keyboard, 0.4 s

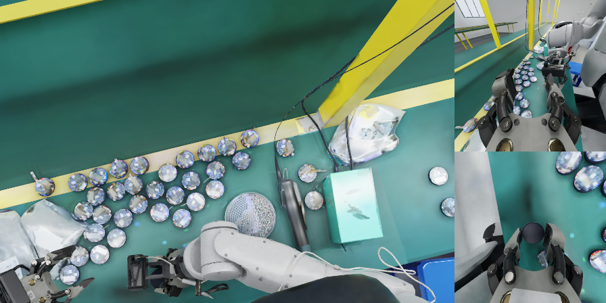R -155 1129 -77, -59 76 -27, -8 27 96, 46. L -283 960 -40, 83 0 56, 56 1 -83, 59. Camera 1176, 0 98 19, 100 0 0

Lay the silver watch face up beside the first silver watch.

R> a3 f13 s4 i12 q6 l5 x16 L> d1 f1
